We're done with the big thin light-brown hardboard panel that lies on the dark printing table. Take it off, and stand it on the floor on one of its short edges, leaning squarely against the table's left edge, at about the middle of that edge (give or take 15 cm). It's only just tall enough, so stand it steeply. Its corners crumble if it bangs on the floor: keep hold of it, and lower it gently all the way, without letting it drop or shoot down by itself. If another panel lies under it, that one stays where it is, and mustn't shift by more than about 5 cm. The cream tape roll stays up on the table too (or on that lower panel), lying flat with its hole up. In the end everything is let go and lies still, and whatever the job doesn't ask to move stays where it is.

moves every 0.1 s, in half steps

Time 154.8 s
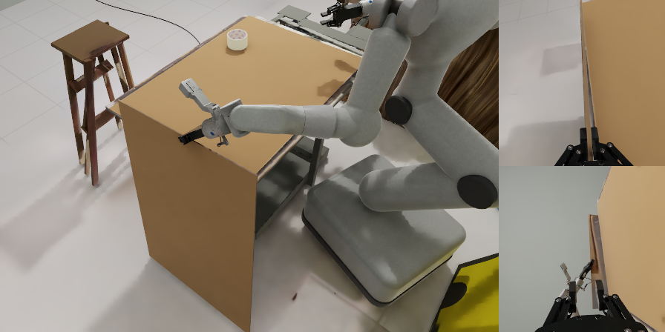C551 R563679571405509471508600502025e703670568 L445710450433565535560519578005e567678437

L494490506
L494490506
L494490506
L493490505
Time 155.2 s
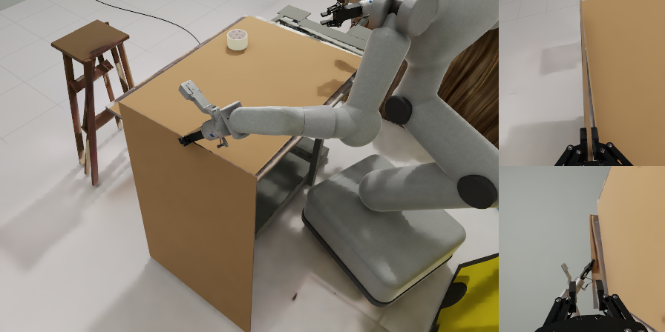C551 R563679571405509471508600502025e703670568 L445711450433565536560519578005e567678437

L493490505504502505495
L494488506504502505495
L494488506
L494488506
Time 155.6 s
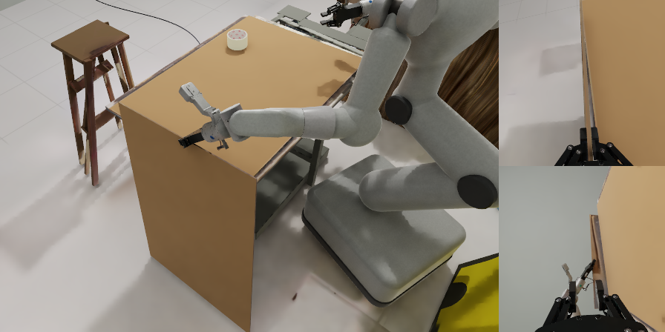C551 R563679571405509471508600502025e703670568 L445712450433565536560518578005e567678437

L493488505
L493490505
L493488505
L494486506
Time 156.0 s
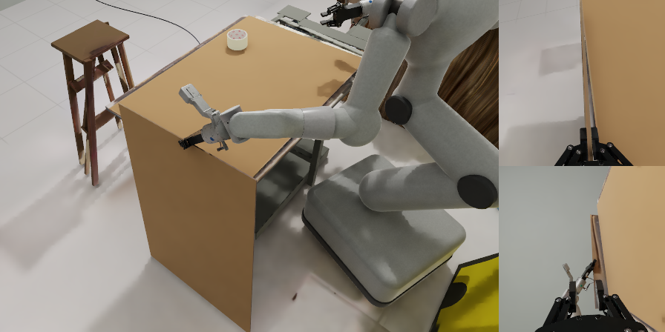C551 R563679571405509471508600502025e703670568 L445713450433564537560518578005e567678437

L493484508
L493484508
L494484506
L494484506
L494484506
L494484506
L494484506
L494484506
L494484506
L494484506
L494484506
L494484506
L494492506504502505495
L493498505504502505495
L494504503504502505495
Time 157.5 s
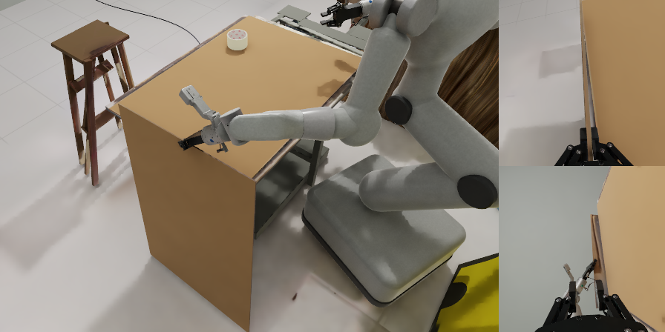C551 R563679571405509471508600502025e703670568 L444715450432563538560518578005e567678437

L496504502504502505495
L496500502
L496500502
L496500502
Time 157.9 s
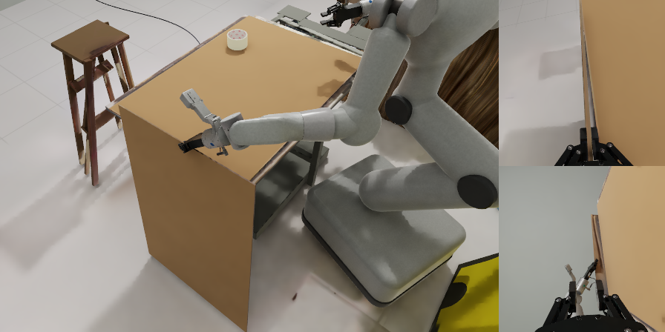C551 R563679571405509471508600502025e703670568 L444717449432562539560518578005e567678438

L496500502502500504495
L496500502
L496500502
L497496505
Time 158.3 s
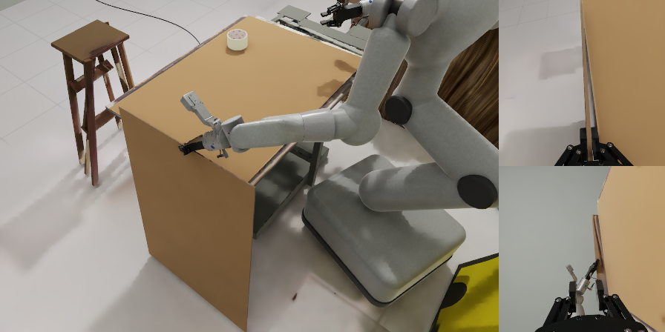C551 R563679571405509471508600502025e703670568 L444718449431561539560518578005e567679438

L497496505
L498498503
L498498503
L497498505
